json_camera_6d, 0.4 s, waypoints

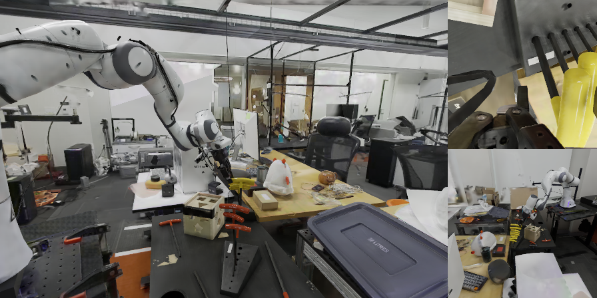R 32 143 1039, 37 90 23, 12 -29 95, 49. Camera 562, 0 -98 -20
{"arm": {"position": [0.032, 0.143, 1.039], "rotation": [-0.921, 0.327, 0.213, 0.115, -0.295, 0.949], "gripper": 0.049}}

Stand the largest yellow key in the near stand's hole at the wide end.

{"arm": {"position": [0.037, 0.146, 1.050], "rotation": [-0.920, 0.333, 0.206, 0.097, -0.316, 0.944], "gripper": 0.000}}
